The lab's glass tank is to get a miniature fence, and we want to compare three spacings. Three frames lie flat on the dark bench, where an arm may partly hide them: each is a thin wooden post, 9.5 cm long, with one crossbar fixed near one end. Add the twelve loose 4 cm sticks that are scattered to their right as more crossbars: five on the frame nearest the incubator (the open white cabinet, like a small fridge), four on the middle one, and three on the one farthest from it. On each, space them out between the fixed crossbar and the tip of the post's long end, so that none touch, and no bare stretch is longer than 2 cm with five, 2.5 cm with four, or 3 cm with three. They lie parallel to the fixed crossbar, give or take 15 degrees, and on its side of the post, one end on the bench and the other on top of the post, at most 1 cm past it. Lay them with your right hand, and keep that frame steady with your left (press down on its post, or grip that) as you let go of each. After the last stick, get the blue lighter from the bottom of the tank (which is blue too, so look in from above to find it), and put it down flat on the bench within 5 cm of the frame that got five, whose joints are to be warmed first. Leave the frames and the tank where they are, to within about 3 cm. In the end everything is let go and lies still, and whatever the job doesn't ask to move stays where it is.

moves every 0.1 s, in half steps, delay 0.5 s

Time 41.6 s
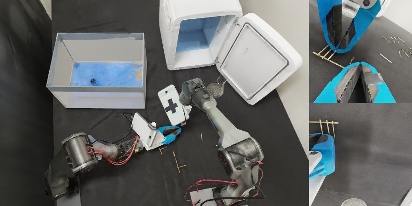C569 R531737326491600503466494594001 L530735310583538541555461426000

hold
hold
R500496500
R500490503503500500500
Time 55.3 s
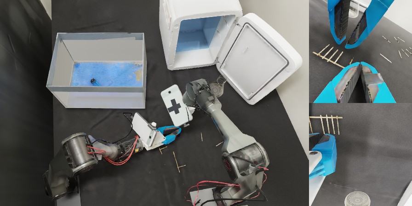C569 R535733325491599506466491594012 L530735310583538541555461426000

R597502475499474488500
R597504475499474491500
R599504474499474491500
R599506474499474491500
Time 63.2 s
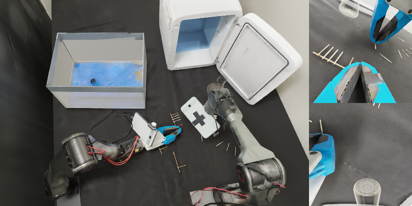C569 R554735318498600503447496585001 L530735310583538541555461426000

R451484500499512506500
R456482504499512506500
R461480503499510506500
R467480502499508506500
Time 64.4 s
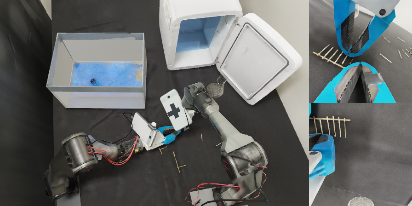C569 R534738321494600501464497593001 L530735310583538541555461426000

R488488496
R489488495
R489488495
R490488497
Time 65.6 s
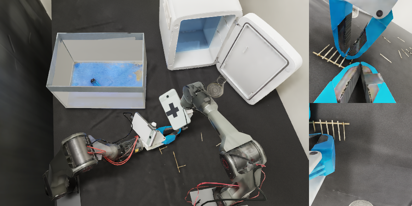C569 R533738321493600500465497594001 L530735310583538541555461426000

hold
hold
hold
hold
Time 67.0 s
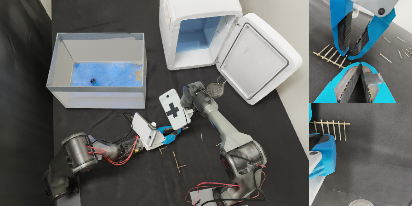C569 R533737321493600500465497594007 L530735310583538541555461426000

R523478511507508503500
R538484498504498499506
R553490485502486496506
R566498468500472493500 L502494503
R575500461499464491500 L505490504502500499500
R580500458497462490500 L505486504502500496500
R582500457497462490500 L508480504
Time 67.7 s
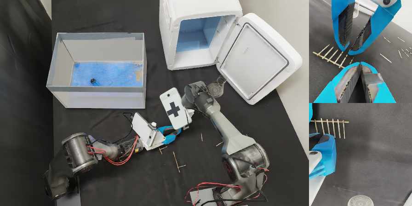C569 R534733322491600504467493594009 L530735310583538541555461426000

R580502458499460491500 L512474506504500492500
R580502458499460491500 L513470508506500491500
R579504459500460493500 L515460507505500489500
R579506459500460493500 L516450508506500488500
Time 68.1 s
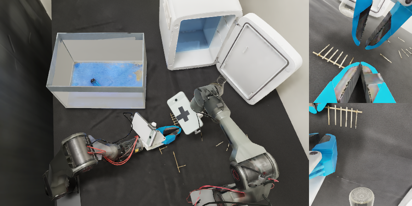C569 R545731317494600504450494586012 L530735310583538541555461426000

R576508458500460493500 L517436510508500484500
R575510461500460493500 L520424511510500483500
R574510462500460493500 L509422496507502485500
R573510465501462494500 L500420483504502485500
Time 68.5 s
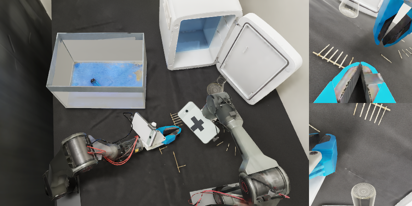C569 R556730311497600503435496575012 L530735310583538541555461426000

R573512468501462494500 L486422463502504486500
R571514469501462494500 L479428449499506488500
R570516470499460496500 L472434444497508490500
R568516471500462497500 L472440444496508488500
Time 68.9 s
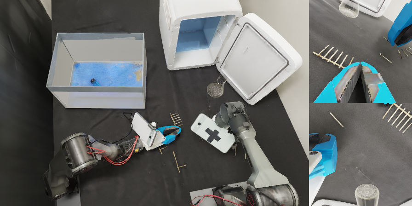C569 R569731303499600502419498558012 L529733310582539541555461426000

R566516475500462500500 L474448442496508488500
R560516477500466500500 L478452442498508487500
R541514485500476500500 L492450461500506486500
R529514492502482499500 L498452470500504483500
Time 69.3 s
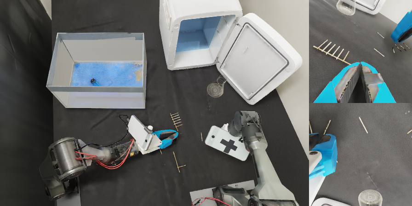C569 R578732297501600501410500543012 L524731302582542538554460426000

R522512497502488499500 L501448474502504482500
R520512498502490499500 L501450474502504482500
R519512496502490499500 L505448479502504482500
R513512498502492499500 L512442489503502480500
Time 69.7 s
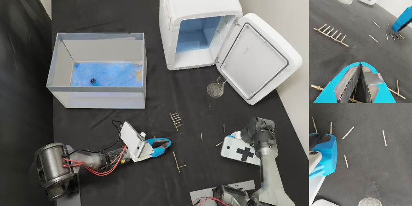C569 R587733292500600499403500526012 L516733292582547533553458426000

R510512500 L513446491503502480500
R507512503 L513450491503502483500
R508514504 L512452489503502483500
R507514503 L512454489503502483500
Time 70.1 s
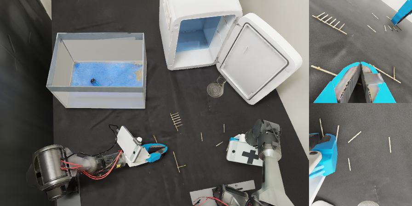C569 R590734291499600499402500520012 L513735288582548530552457426000

R507514503 L509458489501502484500
R507514503 L510458490501500484500
R505512504 L512458496501500484500
R504512502 L517454500503500483500
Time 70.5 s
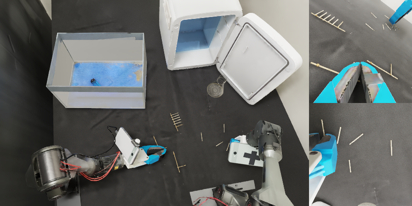C569 R590735291500600500402500519012 L512734286583548529551456426000

R506512501 L518454504503500483500
R506510501 L518454504503500483500
R504510502 L518454504503500483500
R503508500 L518454504503500483500
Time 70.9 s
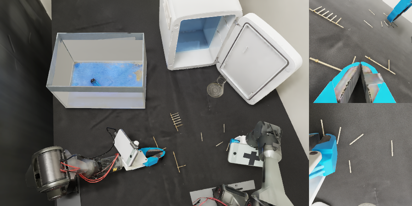C569 R591735291500600500402500519012 L511735284583548528550456426000

R503506500 L515458504504500485500
R502504499 L512468504505500489500
L507478503503500493500
L504488502
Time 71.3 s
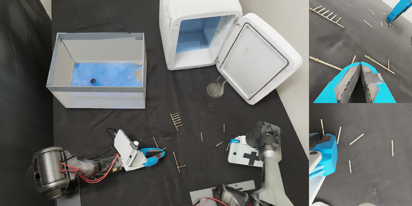C569 R591736291500600501402500519012 L511734284583547528550455426000

L501494502
hold
hold
hold
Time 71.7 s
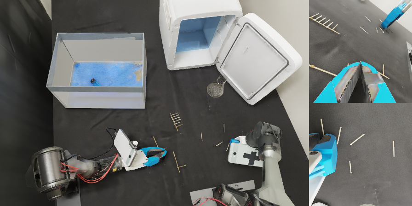C569 R591737291500600500402500519012 L513730284586542528547453425000

hold
R500506500
R500512500
R500516500
R503516500
R501510502
R501508502
R501508502
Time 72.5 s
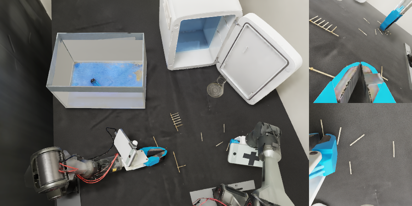C569 R591738291500600500402500519012 L513729284586542528547453425000

R501508502
R501508502
R501508502
R501508502
R501508502
R501508502
R501508502
R501508502
R501508502
R501508502
R501508502500502500487
R501508502500502500487
R501506502
R500506500
R500506500
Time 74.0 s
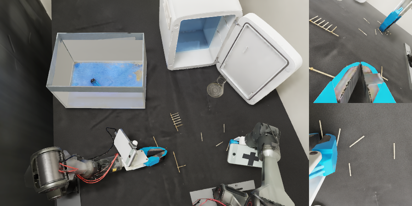C569 R591739291500600500402500518012 L513729284586542528547453425000

R500506500
R500494500
R500482500
R480480502498510501500
R460478509500516500500
R435478509500526500500
R422478511500530500500
R416478513503534500500
R415478511503534500500
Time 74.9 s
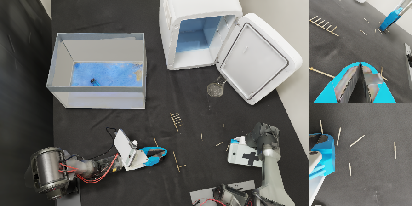C569 R590738292500600500402500520001 L513729284586542528547453425000

R413478513503536500500
R413480513502536503500
R412484511501536504500
R410488508498536504500
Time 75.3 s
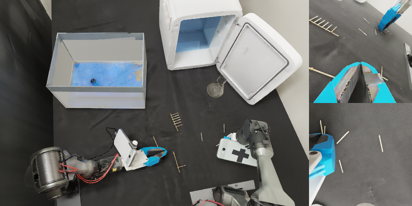C569 R580736293501600500405501532001 L513729284586542528547453425000

R409490506496536505500
R407490504496536505500
R407492504496536505500
R408492502496536505500
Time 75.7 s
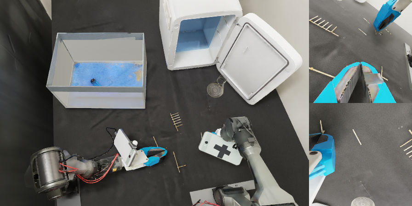C569 R568734296501600502412500548001 L513729284586542528547453425000

R408494502496534505500
R408494502495534506500
R408496502495534506500
R408496502495536506500
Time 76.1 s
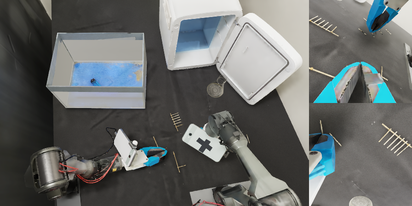C569 R554733299500600502422499562001 L513729284586542528547453425000

R410498500495536506500
R411498499495534506500
R436498496495524503500
R442496494495520503500
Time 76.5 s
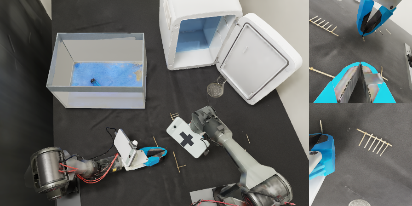C569 R540734301498600501434498575001 L513729284586542528547453425000

R447498494495518503500
R448498495496520505500
R457496491495516503500
R461496493497514502500
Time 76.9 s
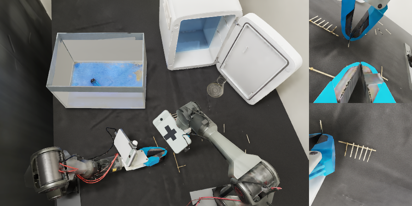C569 R527734303496600501448497585001 L513729284586542528547453425000

R464494494498512504500
R469496490498510504500
R473496492498508504500
R469496495498508504500
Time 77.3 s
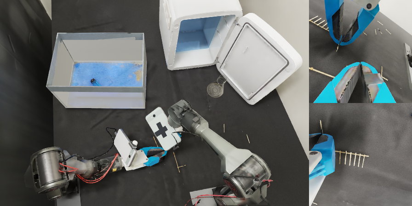C569 R520735304495600501456497590001 L513729284586542528547453425000

R468494496498508504500
R468494496498508504500
R475494496498506504500
R481494494
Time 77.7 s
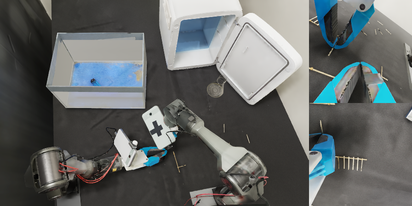C569 R517736304494600500460498592001 L513729284586542528547453425000

R485492493
R487492492
R487492492
R487492492
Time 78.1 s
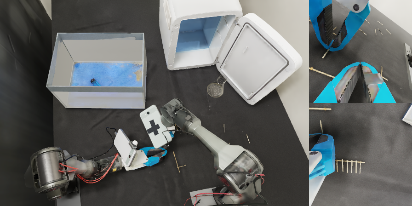C569 R514736304494600500463497593001 L513729284586542528547453425000

R490494493
R494496495
R499498496
R502498496
R503498498
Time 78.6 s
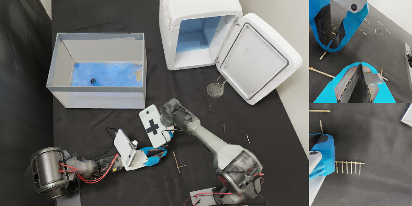C569 R513736304493600500464497593001 L513729284586542528547453425000

R503500498
hold
hold
hold
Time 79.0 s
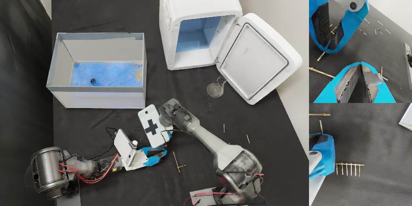C569 R512735304492600500464497593001 L513729284586542528547453425000

R487502499500496500500 L498504497
R476504497500494500500 L497508495500500503500
R474506499500494500500 L495510496
R482508498 L494516495499500506500
R490510500 L490520497497498507500
R496510501499498498500 L490526497497498507500
R497510502 L489530498497498510500
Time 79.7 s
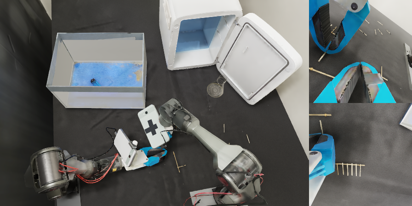C569 R510735303492600500463497593001 L513729284587541528547453425000

R497508502 L489530498497500510500
R497506502 L488532496497500510500
R498504504 L490532497496500508500
R498506504 L490532497497500507500
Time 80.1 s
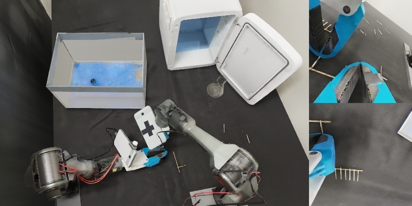C569 R509736303493600499461498592001 L513730284586542528547453425000

R498506504 L490528497497500507500
R498504504 L492522496499500506500
R498504504 L492518496
L492520496499500506500
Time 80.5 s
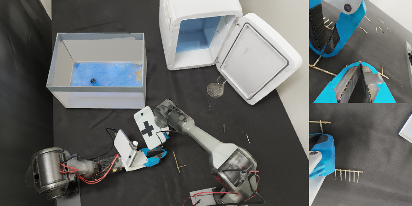C569 R509737303493600499461498592001 L513732283585544528548454426000

L492518499
L493516497
L493516497
L493516497
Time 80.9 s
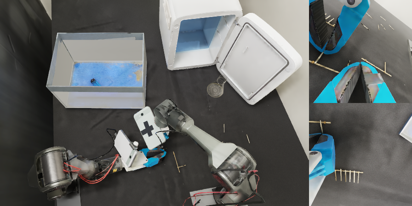C569 R509737303493600498461499592001 L512733283585545528549454426000

L494514499
L494510499
L497506500
L497506500
L497506500
L497504500
